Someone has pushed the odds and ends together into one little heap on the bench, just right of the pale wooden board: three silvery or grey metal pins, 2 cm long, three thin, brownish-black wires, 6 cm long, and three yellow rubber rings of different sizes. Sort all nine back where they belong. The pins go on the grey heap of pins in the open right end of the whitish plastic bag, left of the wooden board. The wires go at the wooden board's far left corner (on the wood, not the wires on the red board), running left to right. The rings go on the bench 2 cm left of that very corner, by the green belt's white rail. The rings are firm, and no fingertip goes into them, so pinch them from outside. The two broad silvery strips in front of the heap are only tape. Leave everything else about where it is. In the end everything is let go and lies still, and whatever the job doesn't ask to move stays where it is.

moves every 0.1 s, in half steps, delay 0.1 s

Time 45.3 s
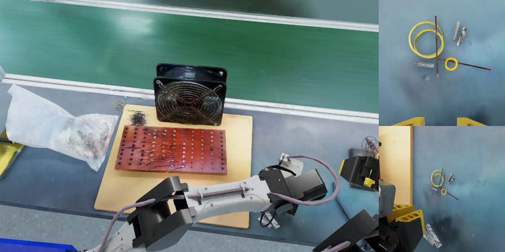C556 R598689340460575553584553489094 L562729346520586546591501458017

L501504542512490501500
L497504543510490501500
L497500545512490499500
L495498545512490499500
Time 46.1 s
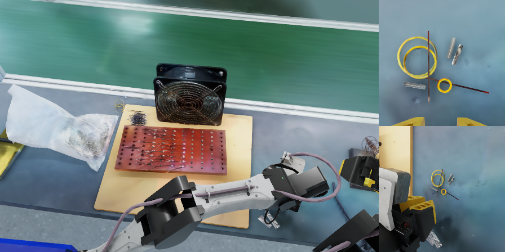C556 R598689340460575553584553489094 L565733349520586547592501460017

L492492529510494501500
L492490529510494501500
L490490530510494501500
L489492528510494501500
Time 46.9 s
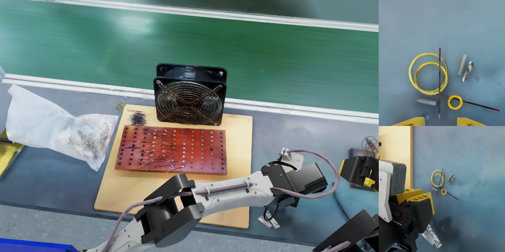C556 R598689340460575553584553489094 L564732353519584551593502462017

hold
hold
hold
hold
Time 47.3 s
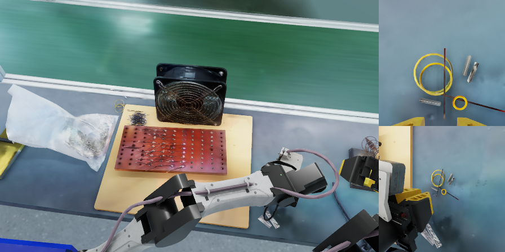C556 R598689340460575553584553489094 L564732353518584551593503462017

hold
hold
hold
hold
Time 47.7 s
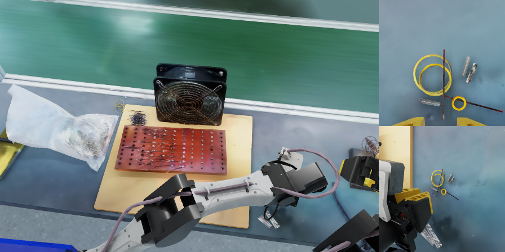C556 R598689340460575553584553489094 L564731353518584551593503462017

hold
L508512513500500498495
L515520526501500496495
L521530542501502494500
L521530544501502494500
L520524534501504494500
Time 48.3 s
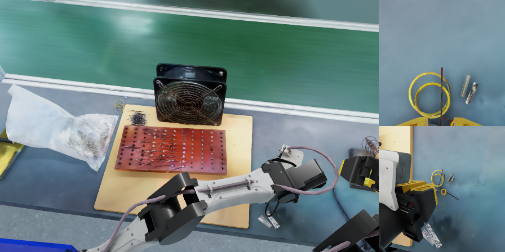C556 R598689340460575553584553489094 L566735359519583553593502463014

L516522518500504496500
L513522506
L508524499496504500500
L506526497
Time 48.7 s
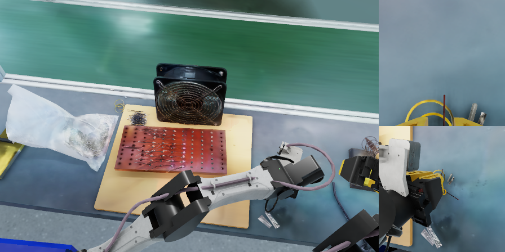C556 R598689340460575553584553489094 L567739362520582553593502462014

L504524498
L501522496496502500500
L501520496496502502500
L500526496494502503500
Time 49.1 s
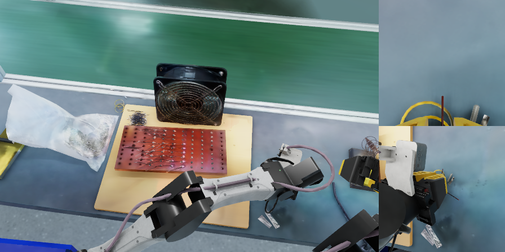C556 R598689340460575553584553489094 L568741362519583553592503462014

L500524496
L500514496
L500514496
L500514496
L500514496
L500514496
L500514496
L500514496
L500512496
L498512498
L498512498
L498512498
L498512498
L498512496
L498512498
L498512498
L496516497
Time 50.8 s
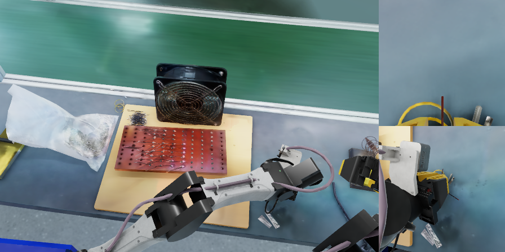C556 R598689340460575553584553489094 L568742362519583552592503462013

L495520495498500502500
L493520495
L491520493
L491520493
L491520493497500506500
L491520495
L493520495
L493520495
L493518495
L493518495
L493518495
L493518495
L493518495
L493518495
L493518495
L493518495
L493518495
L493518495499500504487
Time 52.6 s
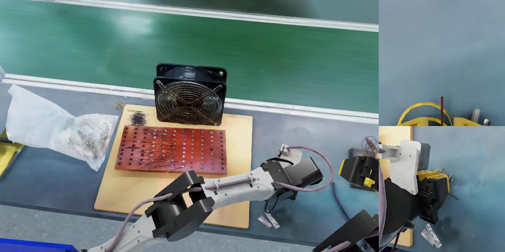C556 R598689340460575553584553489094 L568742362520583552592502461013

L493518495499500504487
L491520493
L491520493
L491518493
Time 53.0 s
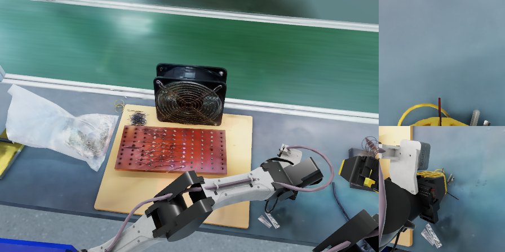C556 R598689340460575553584553489094 L568742362520583552592502462000

L491518493
L493508495
L495498495498500500500
L500476496501500496500
L502456498501500494500
L504430498505500489500
L508402501506500483500
L508382497508500481500
L507362495509500477500
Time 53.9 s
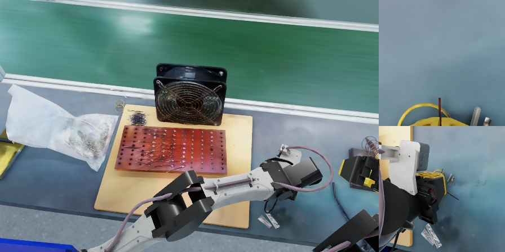C556 R598689340460575553584553489094 L567742361520584551592502461000

L500358486508500483500
L496354482508498487500
L500356486510498487500
L510362487512498482500
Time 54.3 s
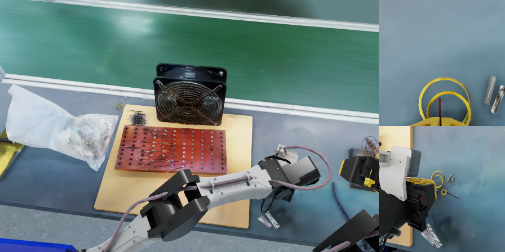C556 R598689340460575553584553489094 L562740358514587547592506460000

L517362488514498480500
L519360490513498478500
L526358499515498474500
L531360506516496470500
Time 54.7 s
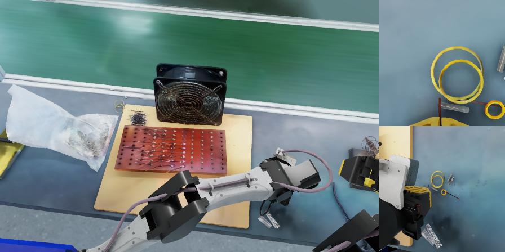C556 R598689340460575553584553489094 L559740355510589545591510460000

L533362508518496470500
L529362503517498472500
L524362499515498476500
L520362496515498476500
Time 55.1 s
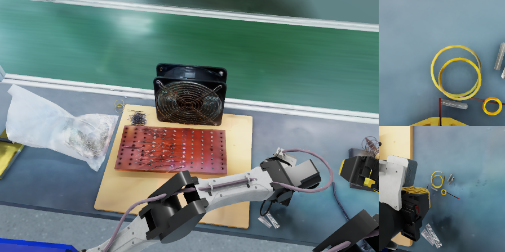C556 R598689340460575553584553489094 L559739354509589545591511460000

L522362495515498476500
L524364499517498474500
L527368503517498474500
L527372507517496474500
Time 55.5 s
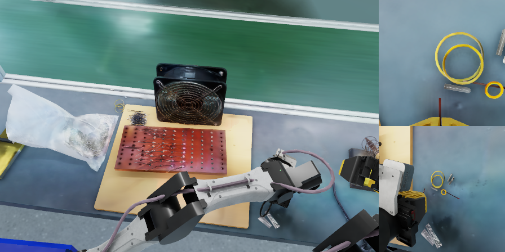C556 R598689340460575553584553489094 L558737353509589544591511459000

L527372507517496474500
L529372508517496472500
L529374508517498472500
L523384509517498476500
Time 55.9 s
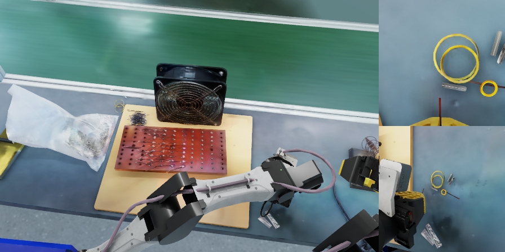C556 R598689340460575553584553489094 L560733353511589545591509460000

L517406510514498480500
L509442509510498487500
L501478506505498495500
L496502500
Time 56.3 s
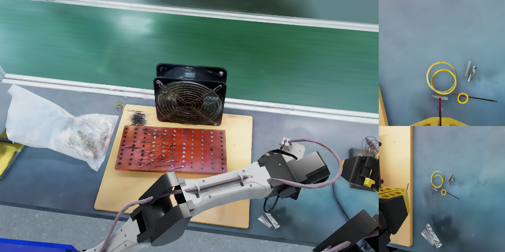C556 R598689340460575553584553489094 L562720354519584551592502461000

L496510497
L496512497
L496512497
L496512497
L496512497
L496512497
L496510499
L498508498
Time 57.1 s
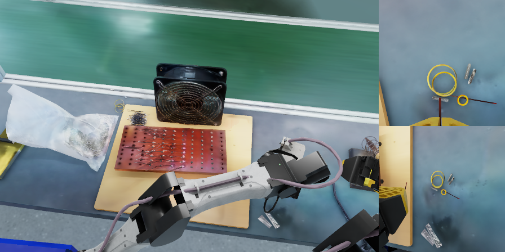C556 R598689340460575553584553489094 L562720354519584552592503462000

L498506500
L500506500
L500506500
L500506500
L500506500
L500506500
L500506500
L500506500
L500506500
L500506500
L489504505500504502500
L475504509500508502500
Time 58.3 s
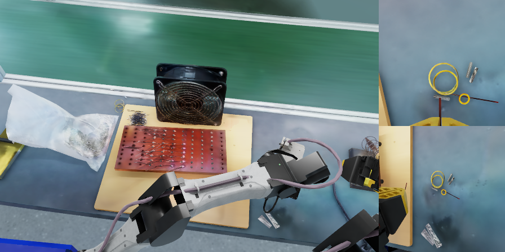C556 R598689340460575553584553489094 L562722354518584551592504462000

L464494517502510500500
L460464521503514496500
L457440529507516491500
L454440532507518491500
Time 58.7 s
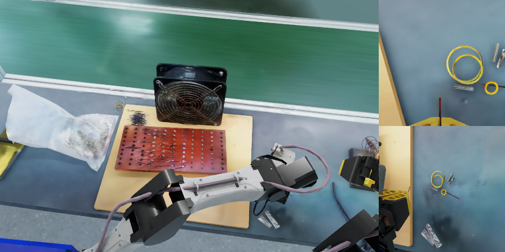C556 R598689340460575553584553489094 L554726355517585550590507457000

L449452528507520495500
L443462527506522497500
L437466530506526499500
L435464532508528499500
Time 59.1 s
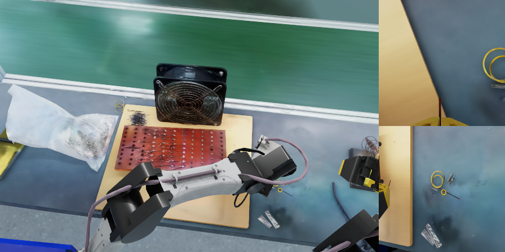C556 R598689340460575553584553489094 L544725359521584551586508450000

L432462535508530497500
L429462533508532497500
L452466522506526497500
L454466520508526497500
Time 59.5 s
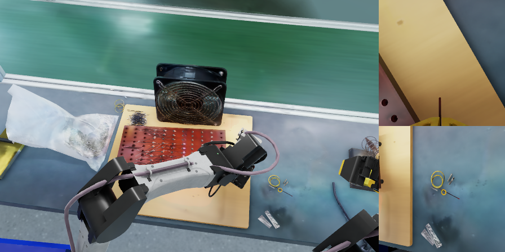C556 R598689340460575553584553489094 L531723365525583550581510442000

L447470525508528497500
L458470517508524497500
L451468526510526497500
L447468527509528495500
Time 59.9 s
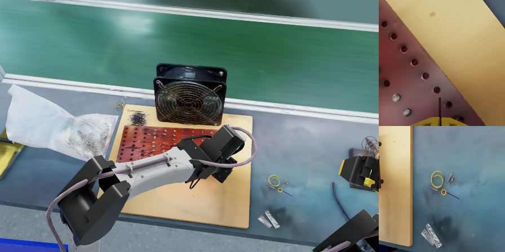C556 R598689340460575553584553489094 L523723369529582550575513435000

L460472517505526495500
L456470521507526495500
L453470524509530495500
L437472526510532497500
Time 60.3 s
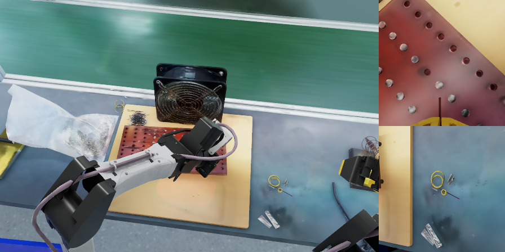C556 R598689340460575553584553489094 L513723372532582547569514429000

L431470533512534497500
L437470528514536496500
L441470525513538494500
L442470523513538494500
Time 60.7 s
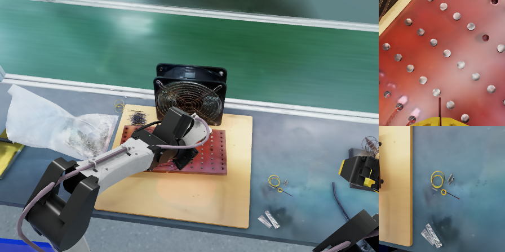C556 R598689340460575553584553489094 L499723378536581546561517422000

L443470525513538494500
L447470525513538494500
L446472521513538494500
L448470520513538494500
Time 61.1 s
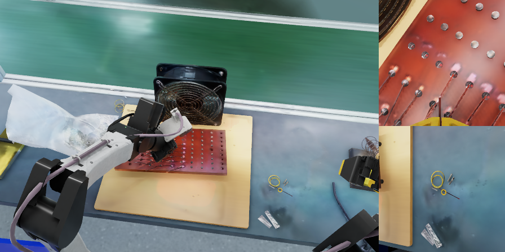C556 R598689340460575553584553489094 L486722383541581543551519416000

L448470522515538494500
L451468528515536494500
L454464534517536494500
L457466540517536494500
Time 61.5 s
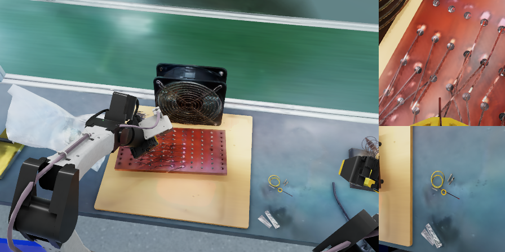C556 R598689340460575553584553489094 L474722385545580539540520411000

L455470540517536494500
L457474542517536494500
L457474546519536494500
L464476555521536493500
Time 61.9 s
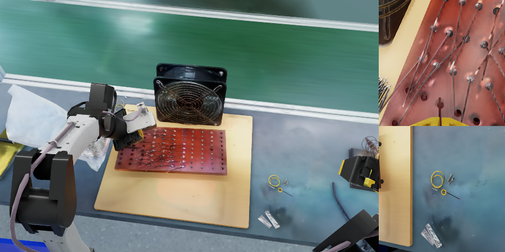C556 R598689340460575553584553489094 L464722390549580534529521407000

L467480562521536493500
L476484569521538493500
L483488573521538493500
L495492573522536495500
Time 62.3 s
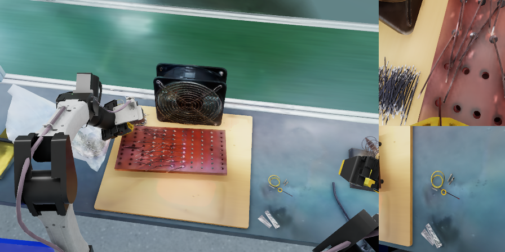C556 R598689340460575553584553489094 L458724399554579529515524404000

L503494574521532493500
L511496571519530494500
L513496571517526494500
L516498567517524494500
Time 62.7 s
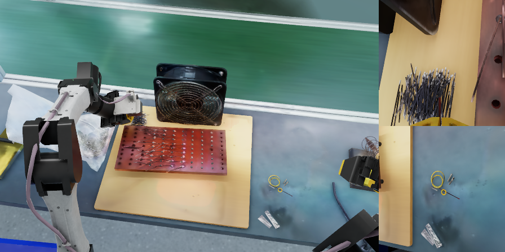C556 R598689340460575553584553489094 L458727409556579525502529404000

L518498564515522492500
L519498560513520492500
L521498556513520492500
L524504551513522492500
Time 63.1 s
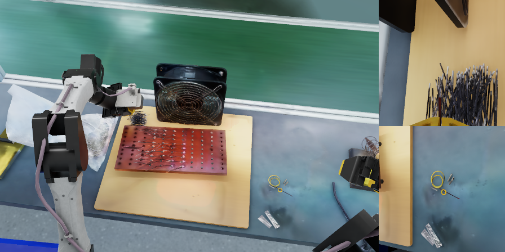C556 R598689340460575553584553489094 L458729418558578523494532405000

L526508547513522492500
L524518533507518491500
L521520522503512492500
L518516514501508490500
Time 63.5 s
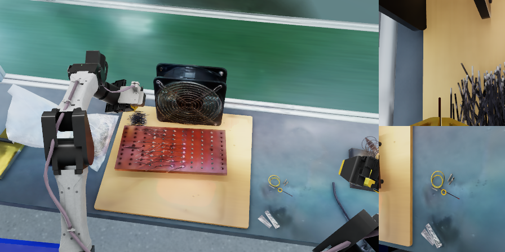C556 R598689340460575553584553489094 L459735423559579519488532406000

L518506512501506490500
L515502510503506490500
L515502508503506490500
L515502506503504490500
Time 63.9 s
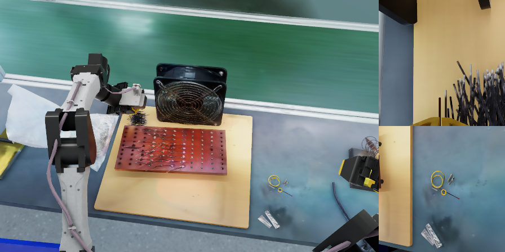C556 R598689340460575553584553489094 L460738423559579517487530405000

L515504506501504490500
L515506504499504490500
L515506506501504490500
L515500506503504490500
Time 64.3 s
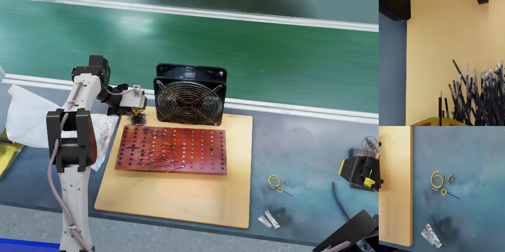C556 R598689340460575553584553489094 L460740423559579515487528405000

L515494506503504492500
L515494506503504492500
L515494506503504492500
L515492508505504491500
L515494506505504491500
L513494504503504492514
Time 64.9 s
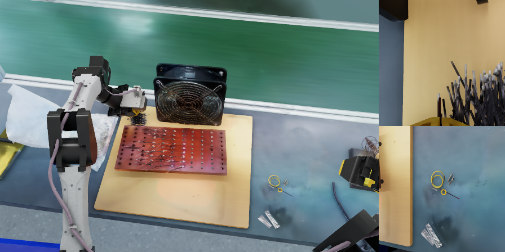C556 R598689340460575553584553489094 L460740423560578515487528405000

L509494505503502494510
L505496505501502496506
hold
hold
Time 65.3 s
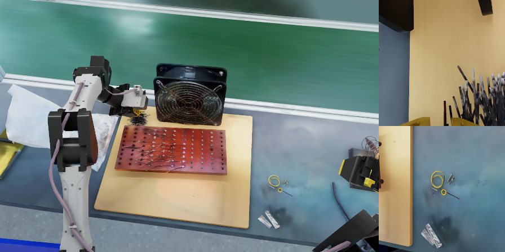C556 R598689340460575553584553489094 L462740424563576516487530406011

hold
hold
hold
hold
hold
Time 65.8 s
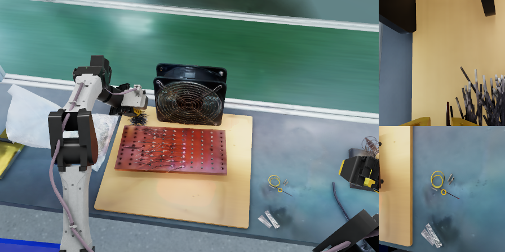C556 R598689340460575553584553489094 L462740424563576515487530406011

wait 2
L498480502504500501500
L499458504510500501500
L499422508518500502500
L497384510526500501500
L496374499526496501517
L492384483524492499517
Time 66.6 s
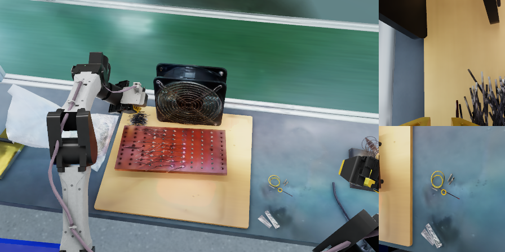C556 R598689340460575553584553489094 L462731425563575521486537408018

L487422463512488499509
L484454452501484496500
L481472444496480497500
L479472440495478495500
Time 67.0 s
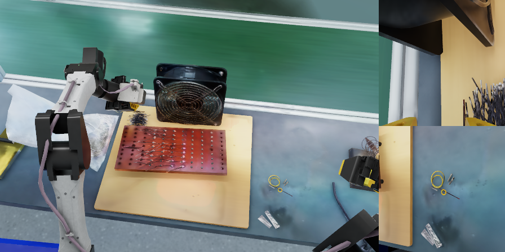C556 R598689340460575553584553489094 L462725419563573526490541409027

L474464439497474494500
L472460437497472494500
L480462432495470495500
L485468429495470495500
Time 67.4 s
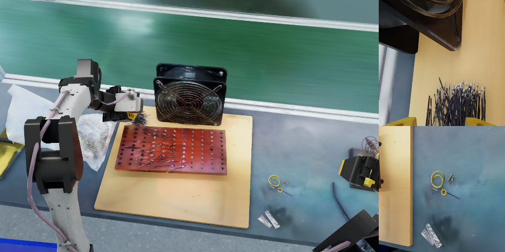C556 R598689340460575553584553489094 L460722409562572532500540408027

L493474426493468495500
L501478425493464495500
L515482428491462495500
L531484426489460493500
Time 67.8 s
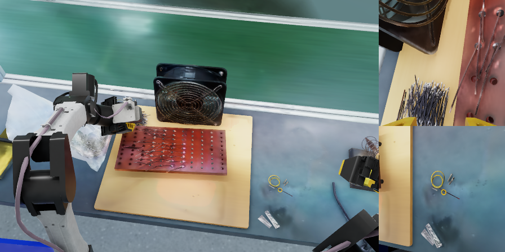C556 R598689340460575553584553489094 L461720398559570539514539409027

L548488434489460493500
L551494439487460494500
L554496447487458494500
L552500451487456494500
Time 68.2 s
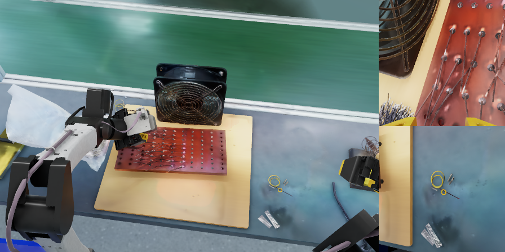C556 R598689340460575553584553489094 L473718388557569544527535410027

L553500453487456494500
L549500456489454495500
L523498473492462497500
L521498475494460497500
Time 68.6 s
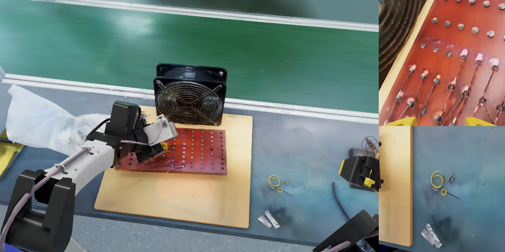C556 R598689340460575553584553489094 L486719380553570547538529412027

L531498472496458497500
L525496473498466496500
L525494475498462496500
L529494474500460496500
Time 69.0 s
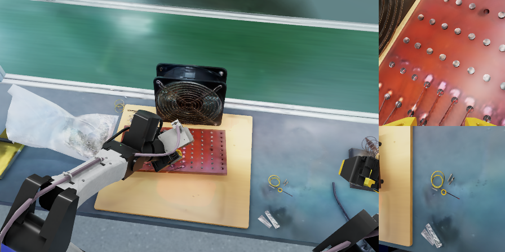C556 R598689340460575553584553489094 L493719376549572550549526416027

L523492477500464496500
L523492477499462494500
L527492476501458494500
L524490481501464496500
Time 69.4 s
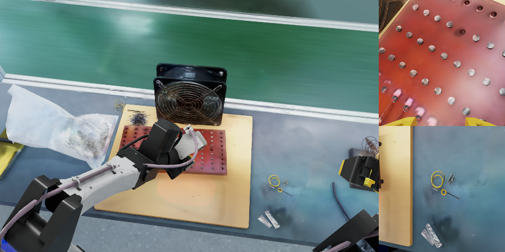C556 R598689340460575553584553489094 L503720369545572553557523421027

L526490485501460494500
L533490488501456494500
L529490490503462494500
L533486492503460494500
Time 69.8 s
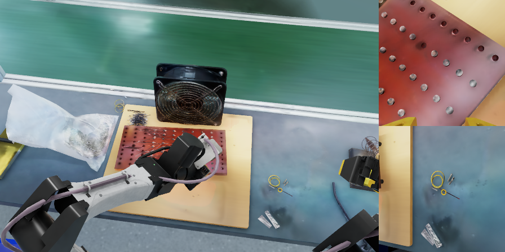C556 R598689340460575553584553489094 L512721363541573555565519426027

L539484491503458494500
L535482494505464493500
L537482493505460491500
L539482491505458491500
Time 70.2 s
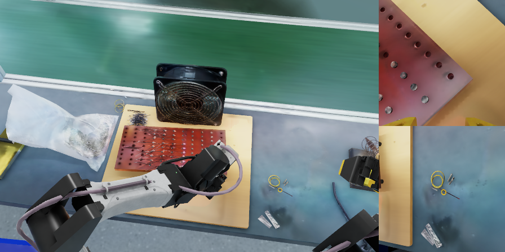C556 R598689340460575553584553489094 L520721358534575557573518434027

L535482494507462489500
L537482491507462489500
L541484491505458489500
L538482495507464489500
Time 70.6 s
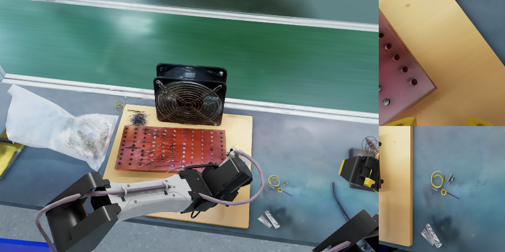C556 R598689340460575553584553489094 L530722353528576559580516442027

L541484491506462487500
L545484488507460489500
L539484493509466489500
L543488491508464487500
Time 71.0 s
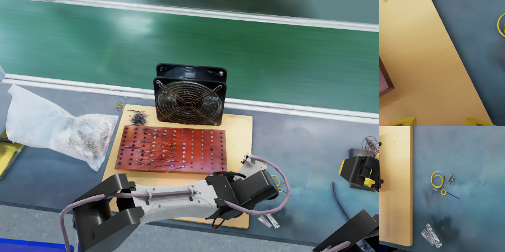C556 R598689340460575553584553489094 L540723347523576560586513451027

L547488490508460487500
L538486497510468487500
L537486493510468487500
L535484494509466489500
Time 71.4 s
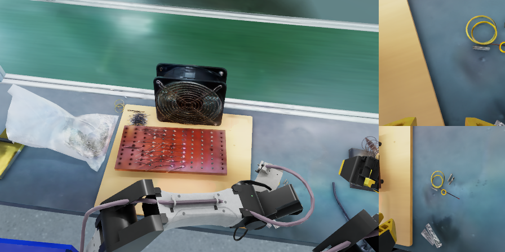C556 R598689340460575553584553489094 L547724343517577561591511461027

L551486490510466487500
L553490485510468487500
L545490490510468487500
L542488495510470485500
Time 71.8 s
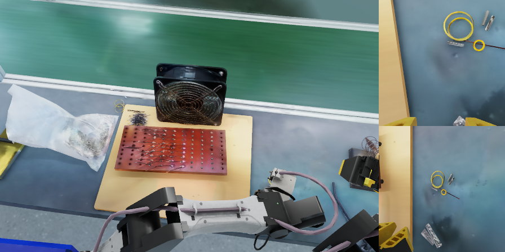C556 R598689340460575553584553489094 L556725338511578561595509471027

L538488499510470485500
L536490502510472487500
L533498510511476489500
L530506518511478491500
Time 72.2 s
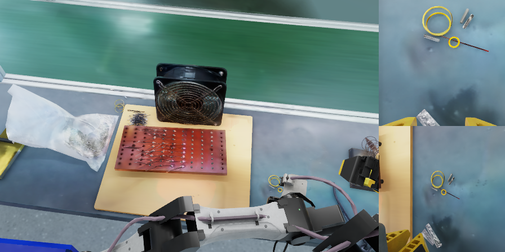C556 R598689340460575553584553489094 L563726335508579561598505481027

L518510532513482492500
L509510539513486494500
L499506542514490496500
L501498542514492496500
